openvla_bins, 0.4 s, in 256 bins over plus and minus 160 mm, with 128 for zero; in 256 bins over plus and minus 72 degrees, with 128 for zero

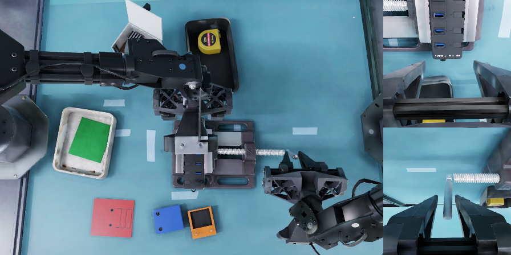R 220 66 718, 5 -52 86, -100 -1 5, 21. L 3 -28 730, 2 30 95, -100 0 2, 63. Camera 806, -3 -22 -98

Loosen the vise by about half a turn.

129 127 129 49 128 130 78 128 128 128 128 128 128 233
